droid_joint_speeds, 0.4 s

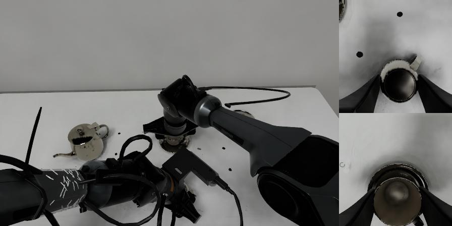R joints 36 145 -122 -12 55 33, 474 -12 35, 33 4 -94, 13 -99 1, 56. L joints -46 117 -66 4 20 -3, 300 -16 22, 25 -27 -93, -73 -68 0, 53. Camera 86 -3 538, 68 0 -73, -2 -100 -2

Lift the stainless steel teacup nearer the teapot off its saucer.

[0.01, 0.00, -0.01, 0.00, -0.01, 0.00, 0.62, 0.00, 0.00, 0.00, 0.00, 0.00, 0.00, 0.62]
